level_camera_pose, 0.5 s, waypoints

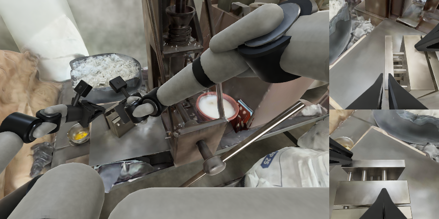R -160 442 431, -55 63 54, 69 -1 72, 0. L -240 442 427, 56 53 64, 75 2 -67, 7. Base. Camera 640, 0 72 70, 100 1 0
R460610358445563554569499572000 L440611357556553564575502433007 B500500500

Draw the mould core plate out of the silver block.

R462614355446566552569500573000 L442612357554559559575498433030
